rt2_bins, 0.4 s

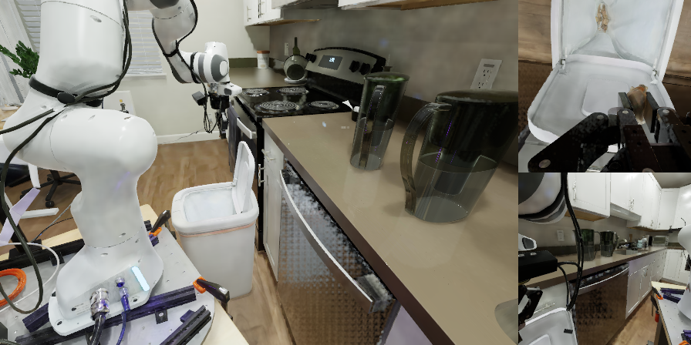R 491 385 -22, -2 -2 -100, 30 95 -3, 18. Camera -15 -499 349, 55 69 -48, 78 -62 0

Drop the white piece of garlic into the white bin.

0 98 132 118 128 128 116 255
